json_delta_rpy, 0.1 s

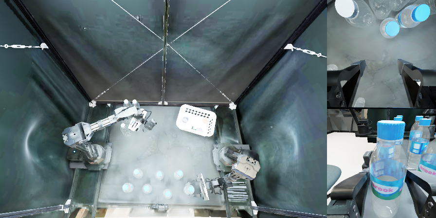R -220 -163 108, -21 98 -2, 98 21 2, 50. L 165 160 216, 0 0 -100, 88 -47 0, 58. Camera -230 13 1252, 45 -1 -90, 1 -100 2

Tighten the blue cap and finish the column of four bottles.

{"right": {"position": {"x": 12.3, "y": -3.0, "z": 1.5}, "rotation": {"roll": 0.1, "pitch": -0.3, "yaw": -1.3}, "grip": 0.45}, "left": {"position": {"x": -4.9, "y": -4.9, "z": 0.5}, "rotation": {"roll": 0.0, "pitch": 0.0, "yaw": 1.0}, "grip": 0.92}}
